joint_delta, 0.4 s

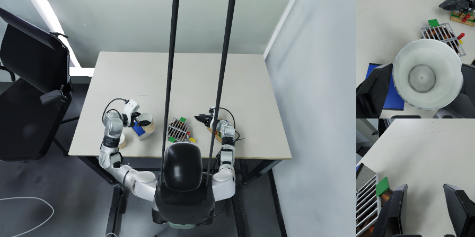R joints -53 -20 -9 45 22 40 51, 420 -88 67, 58 76 -30, 54 -63 -55, 37. L joints -60 68 -8 4 -27 77 -73, 326 178 197, 42 -66 -62, -71 -67 23, 71. Camera -163 33 1019, 51 -1 -86, 1 -100 2

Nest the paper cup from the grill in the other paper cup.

R443534442614564614492487 L796682723524440417542498
